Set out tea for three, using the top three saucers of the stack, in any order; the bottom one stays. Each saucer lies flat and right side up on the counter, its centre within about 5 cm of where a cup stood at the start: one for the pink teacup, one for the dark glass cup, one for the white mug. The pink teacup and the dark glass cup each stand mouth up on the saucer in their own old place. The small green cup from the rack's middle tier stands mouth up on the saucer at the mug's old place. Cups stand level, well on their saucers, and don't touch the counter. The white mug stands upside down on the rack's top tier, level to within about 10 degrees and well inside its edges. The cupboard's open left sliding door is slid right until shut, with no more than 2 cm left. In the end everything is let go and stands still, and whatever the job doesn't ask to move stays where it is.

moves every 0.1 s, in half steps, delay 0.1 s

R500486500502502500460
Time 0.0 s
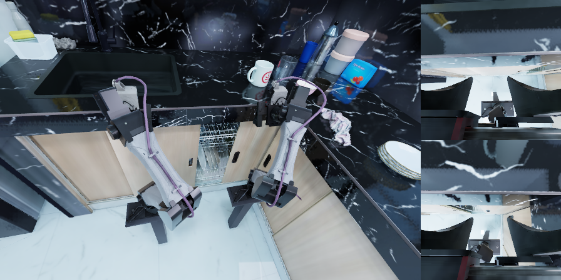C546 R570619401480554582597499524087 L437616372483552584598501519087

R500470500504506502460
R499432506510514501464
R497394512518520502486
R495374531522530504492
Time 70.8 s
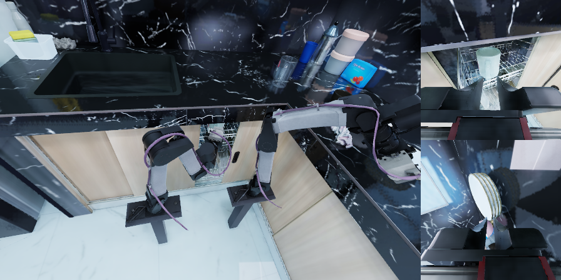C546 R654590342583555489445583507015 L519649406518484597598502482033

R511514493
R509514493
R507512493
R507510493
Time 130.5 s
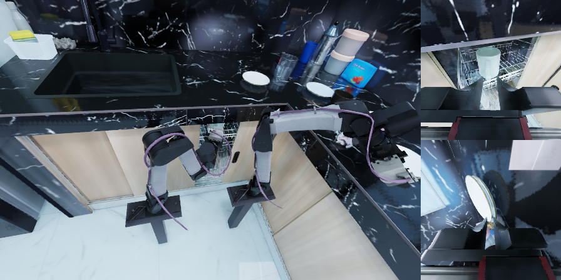C546 R654596342582556488445583508014 L519649406518484597598502482033

R500502500500498500485
R498500500498500500495
R496496500
R498496500
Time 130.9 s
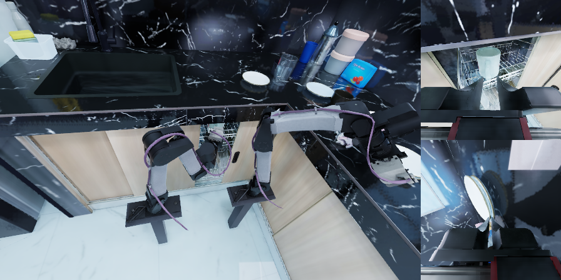C546 R654597342582557488444582508004 L519649406518484597598502482033

R498496500
R496492500
R494486501
R488480501
R480472502
R478470502
R480470502497500494496
R480470502497498492496
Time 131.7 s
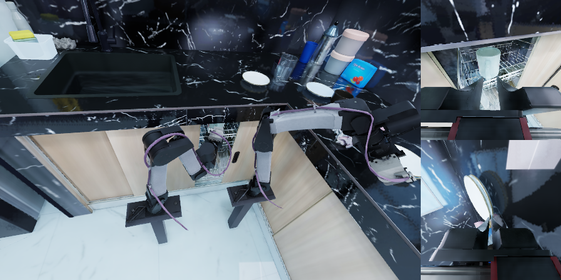C546 R652596343580559489442581508004 L519649406518484597598502482033

R476468504497498492496
R472466505497498492496
R472466505497498492496
R478466504497500490496
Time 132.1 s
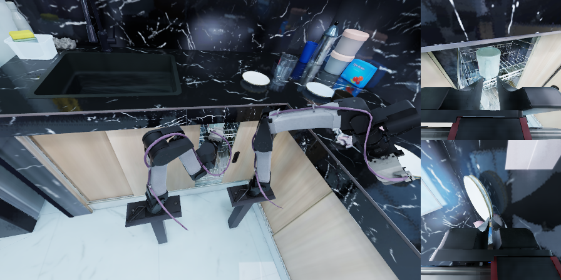C546 R650596343579560489441580508004 L519649406518484597598502482033

R482466504497498490496
R484466503499500490496
R484466503499500490496
R484466503499500490496
R484466503499500488496
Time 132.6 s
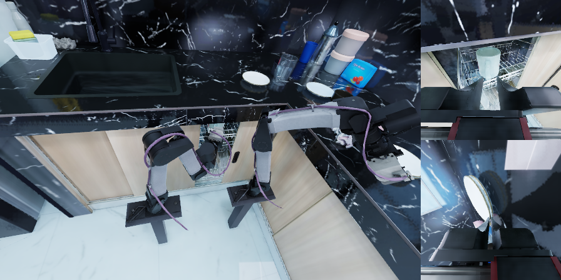C546 R649596343579560488440580508004 L519649406518484597598502482033

R488468505499498488496
R492470505499498490496
R497474506499498492496
R500484504499498494497
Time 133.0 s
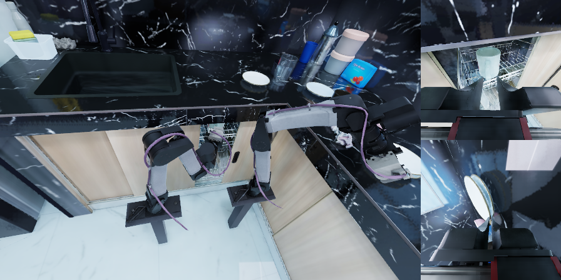C546 R648593343581558488442581507004 L519649406518484597598502482033

R500494502
hold
hold
R502500500500500498515
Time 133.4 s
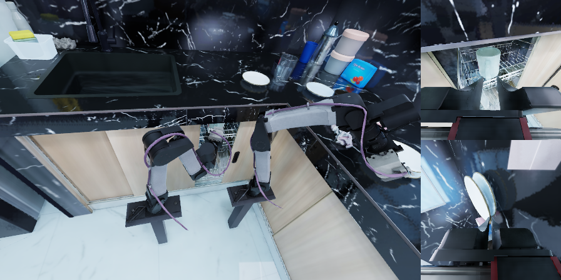C546 R647592343581557489444582507004 L519649406518484597598502482033

R502500500500500498515
R502504498500502502512
R504514498
R506514495503502506500
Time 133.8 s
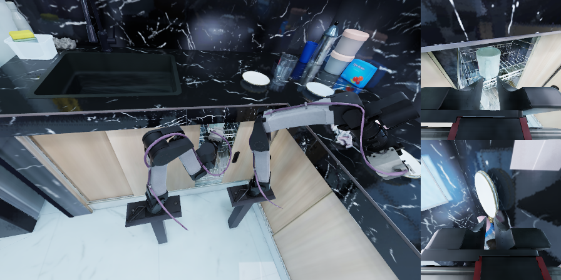C546 R647590344583554488446584506018 L519649406518484597598502482033

R506514495503502506500
R506514495
R504512496
R502508498
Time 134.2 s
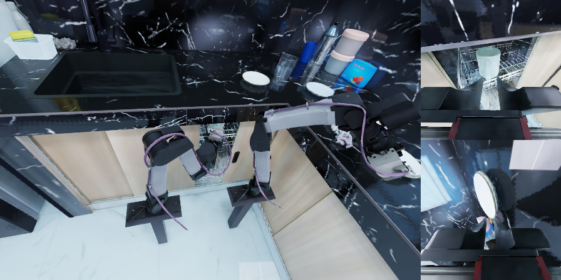C546 R648591343583555489445583506018 L519649406518484597598502482033

R500504498
hold
hold
R500506500
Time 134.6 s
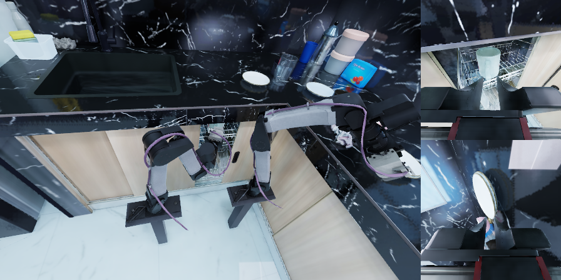C546 R648591343582556489445583507018 L519649406518484597598502482033

R500510500
R502518500
R504524500
R508520499
R510514501
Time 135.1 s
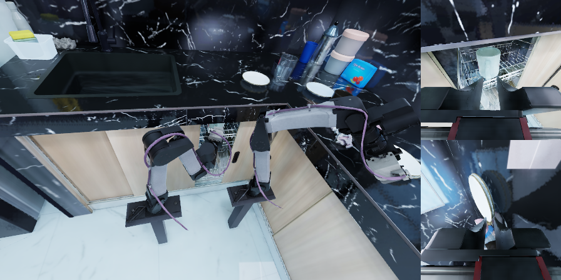C546 R649595343581558489443582508018 L519649406518484597598502482033

R510510501
R508508501
R502504500
hold
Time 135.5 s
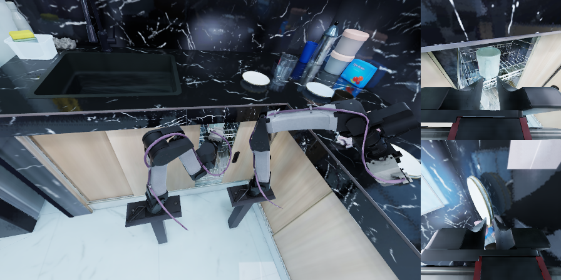C546 R651597342581557489443582508018 L519649406518484597598502482033

hold
hold
hold
hold
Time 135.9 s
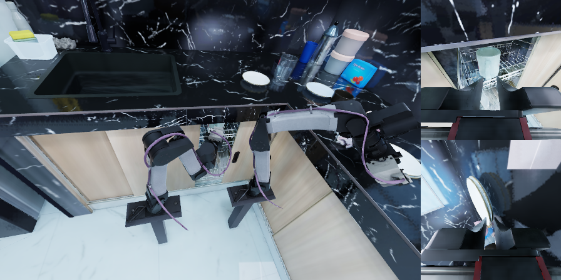C546 R651597342581557489443582508018 L519649406518484597598502482033

R498498502498500498482
R498498502498500498482
R500498502498500500489
R500498502500498500489
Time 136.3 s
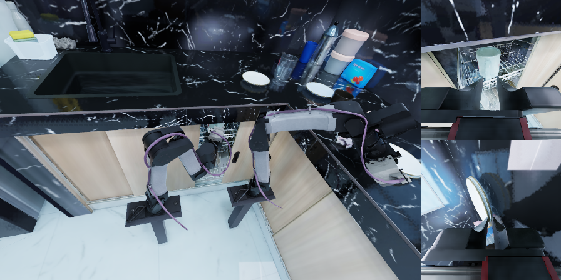C546 R651597342582557488444583508012 L519649406518484597598502482033

R500498502500498500489
R500488502
R498478502
R496456502
R496434502
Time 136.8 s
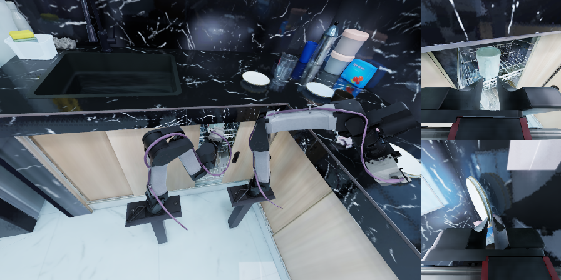C546 R650597343581558488443581508012 L519649406518484597598502482033

R500430500497498494490
R502430500495498488490
R500448500497500488490
R500468500497500492494
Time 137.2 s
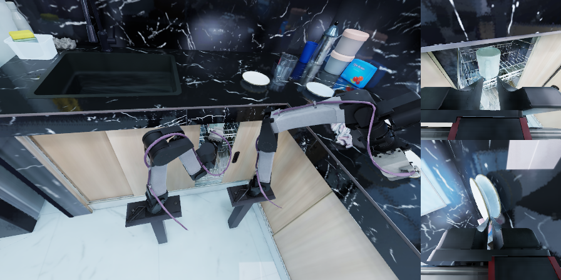C546 R650589343580558488442581508006 L519649406518484597598502482033

R502482500500498496494
R502482500500498496494
R502482500
R500480500
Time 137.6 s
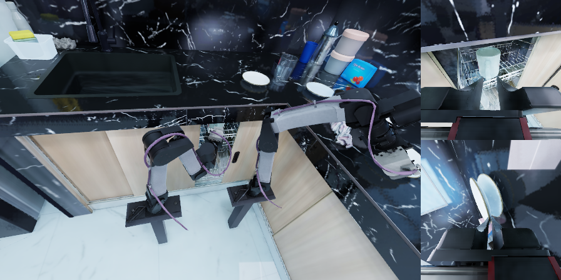C546 R650588343581558488443581508006 L519649406518484597598502482033

R500484500
R500490500
hold
hold
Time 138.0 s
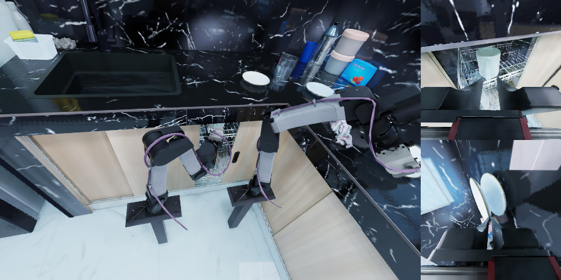C546 R650586343582556488444583507006 L519649406518484597598502482033

hold
hold
hold
hold
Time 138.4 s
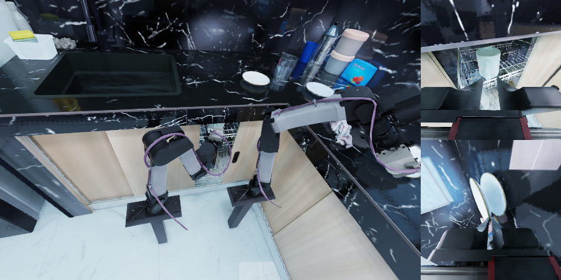C546 R650586343582556488444583507007 L519649406518484597598502482033

hold
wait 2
R493496511500496500494
R486494523500492500494
R474486547500482498494
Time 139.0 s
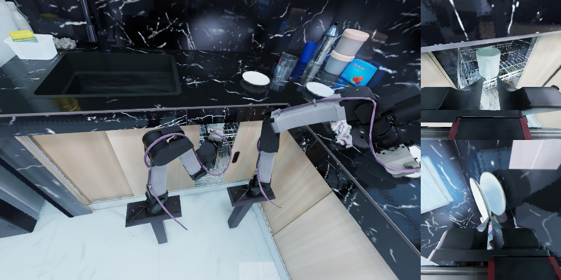C546 R649586343582557489444582507007 L519649406518484597598502482033

R464478566499474494494
R462474570499472492494
R455470577501470490494
R449472581501468492494
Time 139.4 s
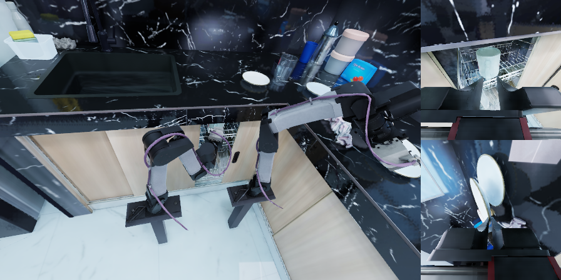C546 R645585351582557498443582502007 L519649406518484597598502482033

R448474587501464494494
R462478562499474494494
R461482560499474494494
R456488566501472494494
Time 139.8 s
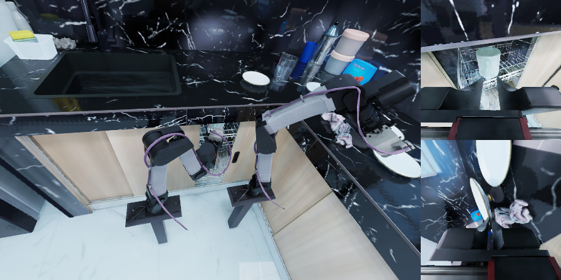C546 R638582362583555512445583493007 L519649406518484597598502482033

R447488579501468494494
R457490558502476496494
R459496556502478498494
R459498560502476500494
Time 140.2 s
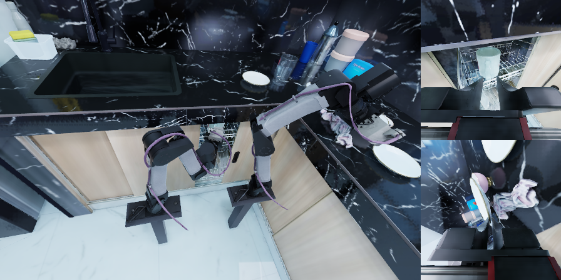C546 R631579372581553525449585485007 L519649406518484597598502482033

R452498571502472498494
R464498544502484498494
R464502542502486498494
R462508550502484500494
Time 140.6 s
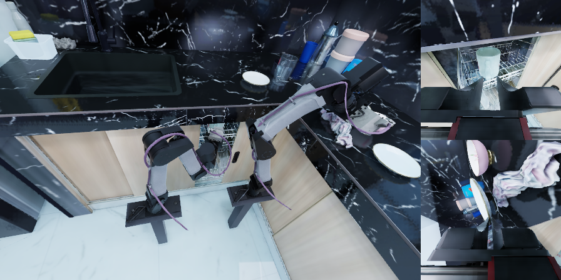C546 R624578383577551539455586477007 L519649406518484597598502482033

R460514564502478502494
R480514540502490504494
R484520540500492504494
R481526550500488502494
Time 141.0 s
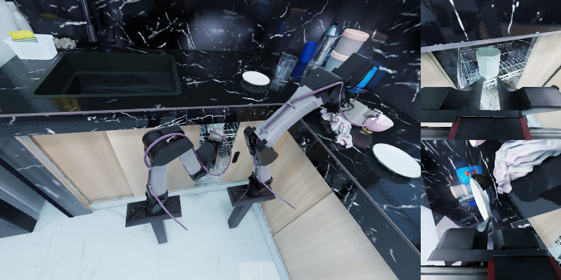C546 R616578393570550551460587471007 L519649406518484597598502482033

R470530563500482502494
R484526540500492502494
R490530539498494502494
R489536549498490502494
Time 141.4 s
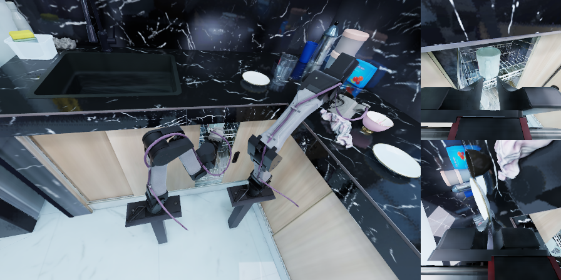C546 R610580402563549561465587466007 L519649406518484597598502482033

R478544564498482502494
R488538545498490504494
R490540541498492504494
R492538541498492502494
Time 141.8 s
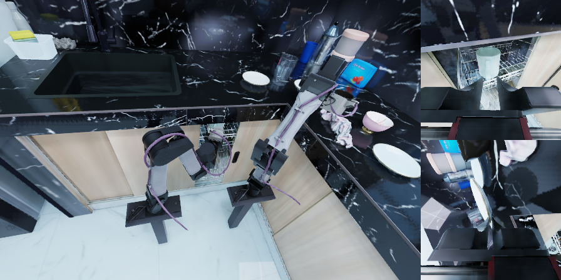C546 R606584411555549567469587462007 L519649406518484597598502482033

R488546545498488502494
R495538529496494502494
R497538516
R497538510498498502494
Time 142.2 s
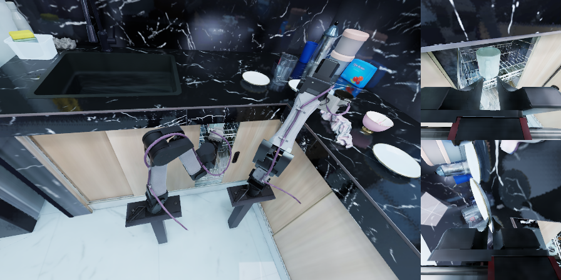C546 R605589417550549571471587460007 L519649406518484597598502482033

R497542510
R497536506
R496528504
R498526500
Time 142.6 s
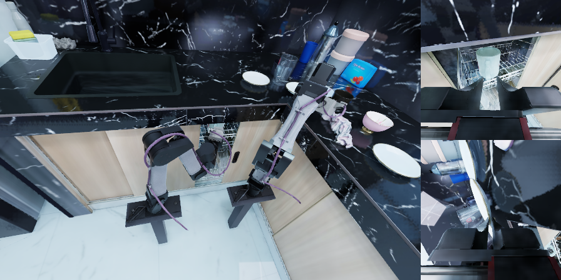C546 R605593419549550571471587459007 L519649406518484597598502482033

R498528500
R498530500
R500526500
R500524500
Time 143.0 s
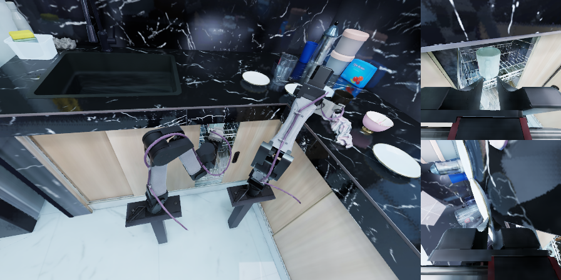C546 R604595419549550572472587459007 L519649406518484597598502482033

R500522500
R500520500
R500516500
R500514500
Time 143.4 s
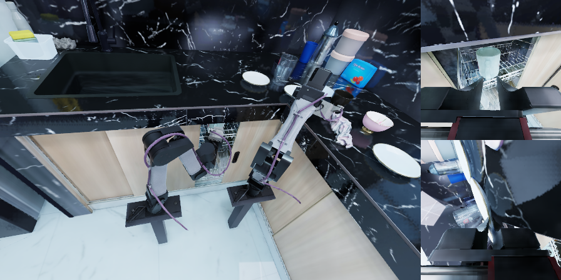C546 R604597419549550572472587459007 L519649406518484597598502482033

R500514500
R500514500500502500515
R500512500500502500515
R500508498500502500512
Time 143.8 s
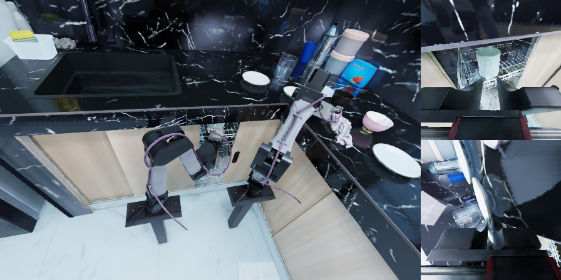C546 R604597419549550572472587459008 L519649406518484597598502482033

R502512500
R504510502
R504506502
R502506502
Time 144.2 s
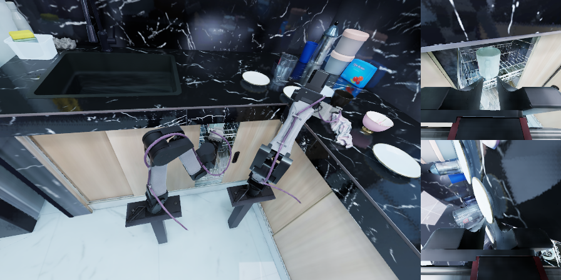C546 R604597419549549572472587460021 L519649406518484597598502482033

R502506502
R502506502
hold
hold
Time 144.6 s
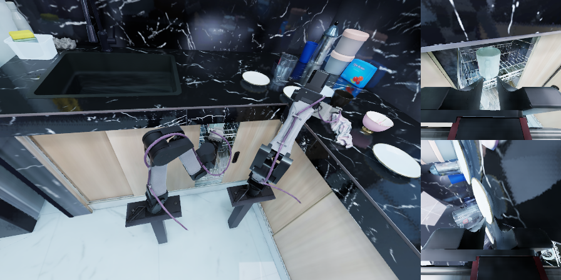C546 R604598419549549572472587460021 L519649406518484597598502482033

hold
R495498494
R491496487
R481492474
R472488460
R464474457497498492500
R460462460497496484500
R467448465489494473540
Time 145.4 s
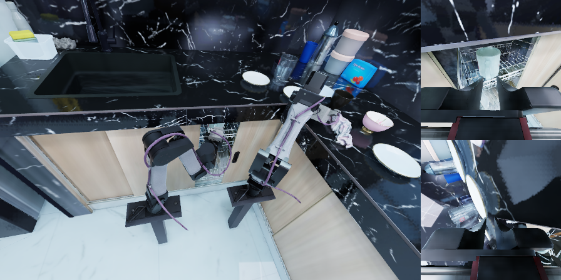C546 R600599414548553570471585456021 L519649406518484597598502482033

R476440462486494461540
R499438464483494451540
R519444466479494448527
R535456471473492448519
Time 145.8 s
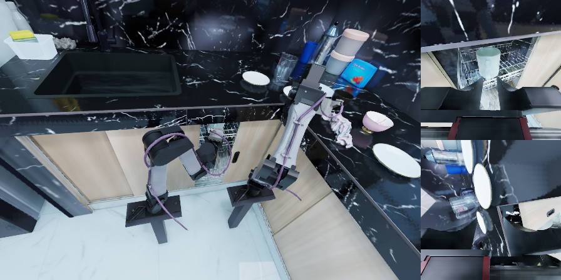C546 R595592410552548570488586450074 L519649406518484597598502482033

R544464478469490449506
R550470481467488449500
R552470481467484447500
R551466485469482447500
